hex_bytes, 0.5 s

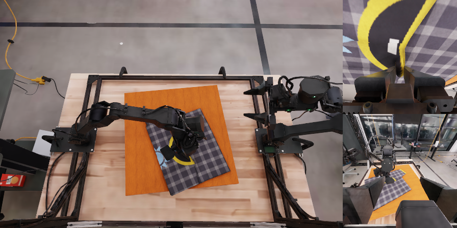R 261 650 330, -94 33 13, 13 0 99, 80. L 65 895 213, 29 86 -43, 85 -2 53, 12. Camera 1024, 0 91 41, 100 0 0

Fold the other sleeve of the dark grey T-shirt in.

8008008008008008000005FE6153BE60A6769C2FFF
